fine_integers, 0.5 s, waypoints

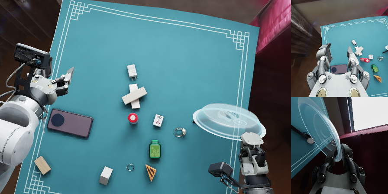R 368 -301 191, 96 26 -14, 20 -24 95, 10. L 452 244 291, 80 -12 -58, -14 -99 0, 48. Camera 305 -8 948, 16 3 -99, 17 -99 0
36798,-30058,19127,14229,13807,15061,950,45164,24417,29147,27330,-1974,13993,4759

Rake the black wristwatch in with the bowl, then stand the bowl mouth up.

30078,-31122,18468,14470,14062,15347,0,45160,24421,29137,27325,-1975,13992,4764
